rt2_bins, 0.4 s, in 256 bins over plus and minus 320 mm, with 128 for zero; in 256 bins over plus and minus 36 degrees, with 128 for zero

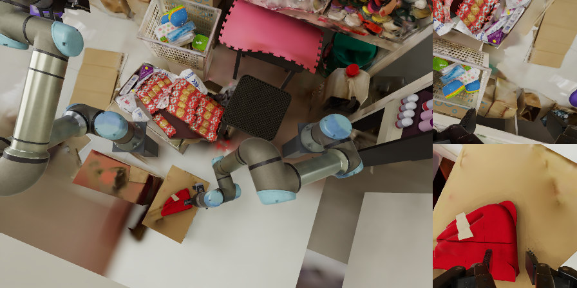R -327 172 214, -8 44 -89, 18 -87 -45, 45. L 369 537 841, 49 -1 -87, -2 100 -2, 88. Camera -267 29 1540, 20 0 -98, 1 -100 0

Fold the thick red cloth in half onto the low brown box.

0 128 128 128 128 128 128 0 128 128 128 128 128 128 0
